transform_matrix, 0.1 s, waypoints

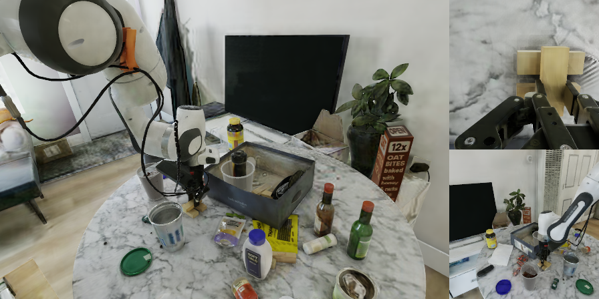R 579 136 32, -7 7 -99, 4 100 7, 25. Camera 156 -416 590, 65 59 -47, 64 -76 -7
matrix: -0.997 0.038 -0.071 0.579 0.033 0.997 0.074 0.136 0.073 0.071 -0.995 0.032; gripper: 0.025

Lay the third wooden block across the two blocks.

matrix: -0.997 0.044 -0.071 0.579 0.039 0.996 0.078 0.137 0.074 0.075 -0.994 0.034; gripper: 0.046
